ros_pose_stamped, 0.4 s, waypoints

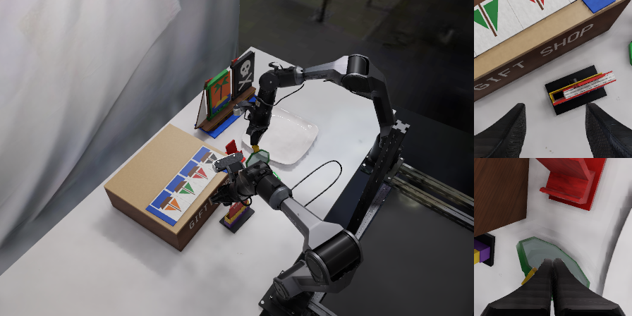R 362 -46 115, -5 42 -91, 13 -90 -42, 0. L 264 208 200, 42 -15 -89, -44 -90 -6, 47. Camera -109 693 1158, 36 -49 -79, -81 -59 0
right_pose: {position: {x: 0.3617, y: -0.0458, z: 0.1153}, orientation: {x: -0.974, y: -0.069, z: 0.009, w: 0.214}}
right_gripper: {position: 0.0000}
left_pose: {position: {x: 0.2642, y: 0.2075, z: 0.2003}, orientation: {x: 0.947, y: -0.225, z: 0.228, w: 0.024}}
left_gripper: {position: 0.0472}

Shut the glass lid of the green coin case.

right_pose: {position: {x: 0.3216, y: -0.0277, z: 0.1078}, orientation: {x: -0.974, y: -0.066, z: 0.013, w: 0.214}}
left_pose: {position: {x: 0.2640, y: 0.2077, z: 0.2005}, orientation: {x: 0.947, y: -0.225, z: 0.228, w: 0.024}}
left_gripper: {position: 0.0465}
